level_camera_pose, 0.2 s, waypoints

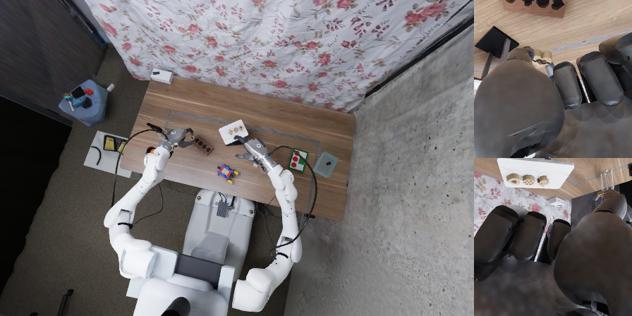R 3 1010 258, -65 74 17, 7 28 -96, 72, tips -35 -129 237, -34 -216 235, 0 -139 141, 17 -145 132, 34 -150 121. L -257 1115 340, 34 94 3, -16 2 99, 24, tips -40 152 233, -40 186 233, -8 139 139, 10 147 132, 30 150 125. Camera 1305, 0 98 20, 100 0 0
R501753315435574517507528404072t500500500i500500500m500500500r500500500l500500500 L436779335534594503484502599024t500500500i500500500m500500500r500500500l500500500

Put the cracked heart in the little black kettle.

R501752317438577516510528405072 L429782333534594504479503598000
